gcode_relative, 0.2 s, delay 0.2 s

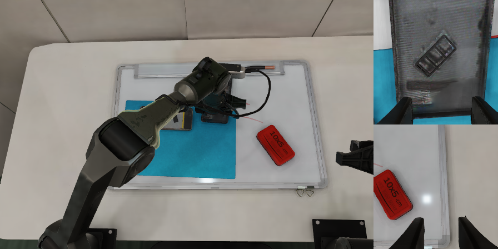R 199 -302 253, 56 4 -83, 1 -100 -5, 25. L 367 -19 49, 5 -4 -100, -11 -99 4, 46. Camera 2 12 874, 37 5 -93, 2 -100 -5

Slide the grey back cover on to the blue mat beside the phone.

T1 G91 G1 X0.0 Y0.0 Z0.0 A0.0 B0.0 C0.0 S25.4
T2 G91 G1 X0.2 Y0.0 Z-5.3 A0.4 B0.0 C0.0 S45.9
